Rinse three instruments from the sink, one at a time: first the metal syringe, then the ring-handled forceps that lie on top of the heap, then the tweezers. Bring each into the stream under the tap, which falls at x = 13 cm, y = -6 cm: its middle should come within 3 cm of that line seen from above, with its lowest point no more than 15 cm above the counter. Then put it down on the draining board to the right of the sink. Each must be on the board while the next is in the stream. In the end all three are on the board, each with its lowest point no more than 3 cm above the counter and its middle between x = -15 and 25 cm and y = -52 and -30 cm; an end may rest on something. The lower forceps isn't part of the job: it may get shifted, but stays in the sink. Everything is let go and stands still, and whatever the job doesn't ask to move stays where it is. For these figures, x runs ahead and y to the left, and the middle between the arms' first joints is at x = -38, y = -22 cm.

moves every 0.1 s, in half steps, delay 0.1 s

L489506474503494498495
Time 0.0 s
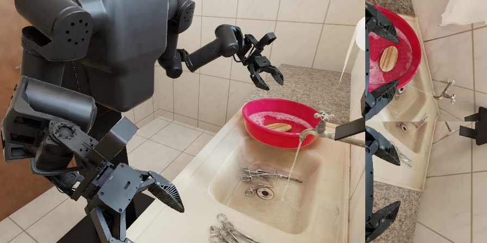C529 R502597313578560480473502404095e406585382 L599599479548560436420499440095e488581520

L479512449505490497495
L467514429504492495491
L468514430504490495493
L466514430503490498490
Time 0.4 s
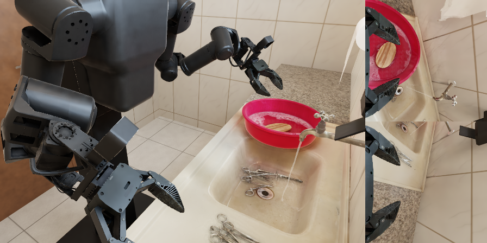C529 R502597313578560480473502404095e406585382 L595601470555560442426504433089e483584515

L467514431505490497493e470502485
L468514430505490497491e475500489
L464516431505492497493
L465514428505492497491
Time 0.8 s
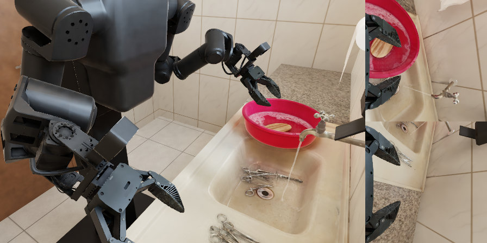C529 R502597313578560480473502404095e406585382 L590604457562561450432509427079e478585510

L465516428504490500493
L466514427503492498491
L468510426505492497493e494508471
L471516431506490499492e501508469
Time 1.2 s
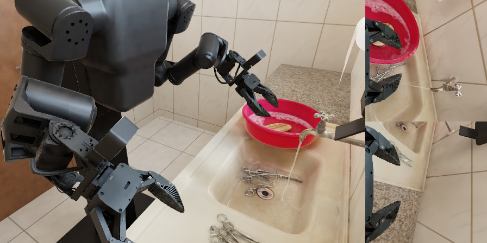C529 R502597313578560480473502404095e406585382 L584607445568562459439515422069e474587503

L474518432503492498494
L478528443504492500493
L482534450506492503495
L489540458506492503494
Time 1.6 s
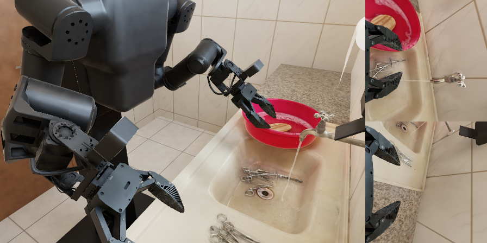C529 R502597313578560480473502404095e406585382 L580612434571563468446519418061e473589496

L495544464506492503500
L499554475508490505500e512506477
L502556480508490505500
L510560494510490506500
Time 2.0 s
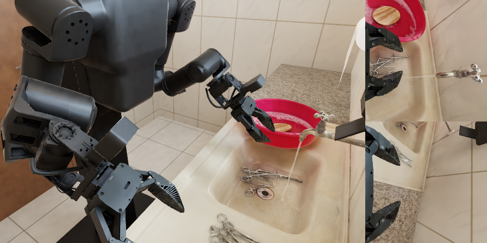C529 R502597313578560480473502404095e406585382 L579623427571566478452523415056e475590488

L513566495510492508500
L518568499509490507500
L520568502509490507500
L518568508510492508495
